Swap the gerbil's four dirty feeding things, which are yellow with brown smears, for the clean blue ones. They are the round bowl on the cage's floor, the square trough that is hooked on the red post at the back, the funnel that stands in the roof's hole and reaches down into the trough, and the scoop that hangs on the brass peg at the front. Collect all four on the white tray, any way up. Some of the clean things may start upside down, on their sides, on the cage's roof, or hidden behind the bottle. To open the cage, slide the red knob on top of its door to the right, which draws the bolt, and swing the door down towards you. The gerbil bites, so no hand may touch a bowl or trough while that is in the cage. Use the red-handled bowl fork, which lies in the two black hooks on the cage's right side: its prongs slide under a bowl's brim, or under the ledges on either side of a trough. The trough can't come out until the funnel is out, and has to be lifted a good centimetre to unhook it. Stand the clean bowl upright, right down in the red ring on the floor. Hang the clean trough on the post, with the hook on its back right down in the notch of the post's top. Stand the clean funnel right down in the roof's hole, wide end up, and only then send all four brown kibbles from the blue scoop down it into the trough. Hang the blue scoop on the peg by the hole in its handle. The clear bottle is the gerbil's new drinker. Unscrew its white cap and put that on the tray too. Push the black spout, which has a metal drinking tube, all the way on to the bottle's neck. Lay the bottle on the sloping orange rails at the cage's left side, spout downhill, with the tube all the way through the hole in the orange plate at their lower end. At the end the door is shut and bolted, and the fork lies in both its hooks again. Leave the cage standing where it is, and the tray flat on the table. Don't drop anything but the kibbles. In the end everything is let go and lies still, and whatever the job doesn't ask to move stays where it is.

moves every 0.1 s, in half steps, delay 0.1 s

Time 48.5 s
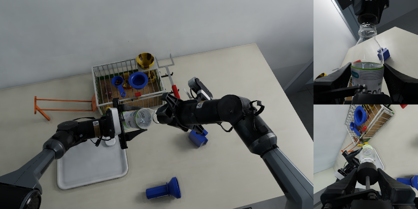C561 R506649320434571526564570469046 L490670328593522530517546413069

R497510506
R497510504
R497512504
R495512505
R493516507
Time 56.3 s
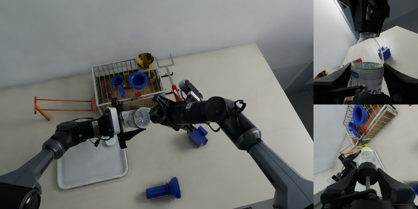C561 R501656323435571527564570470046 L489670329592522531519545413069

R502498492 L505496497
R501498494 L502496498
R499500496
R499500496
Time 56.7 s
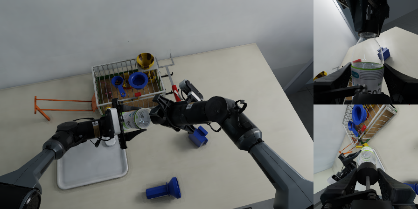C561 R501656322435571526564570469046 L489670328593522531519545413069

hold
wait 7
R500500498500500502517
R500502500500500500517
R500500500500500500512
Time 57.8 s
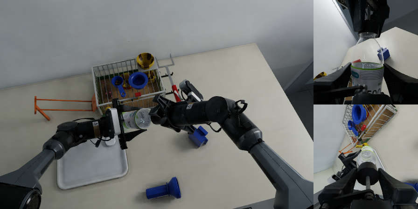C561 R501656322434571525564570469056 L490670328593521530518545412069

L495502505
L493502507
L493502505
R508492500 L495502505
R515484495 L497504504
R535464488 L497504504
R550448483 L497504504
